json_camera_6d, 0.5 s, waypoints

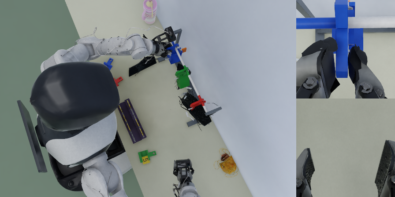R 184 349 1144, -5 -58 81, 100 -6 2, 69. L 114 -267 1126, 69 -11 72, 38 90 -22, 10. Camera 1330, 1 -25 -97
{"right": {"position": [0.184, 0.349, 1.144], "rotation": [-0.041, -0.814, -0.579, 0.998, -0.063, 0.019], "gripper": 0.069}, "left": {"position": [0.114, -0.267, 1.126], "rotation": [0.619, -0.427, -0.660, 0.382, 0.897, -0.223], "gripper": 0.010}}

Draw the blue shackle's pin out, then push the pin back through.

{"right": {"position": [0.180, 0.338, 1.149], "rotation": [-0.041, -0.814, -0.580, 0.998, -0.065, 0.020], "gripper": 0.070}, "left": {"position": [0.112, -0.265, 1.123], "rotation": [0.613, -0.427, -0.665, 0.384, 0.896, -0.221], "gripper": 0.000}}
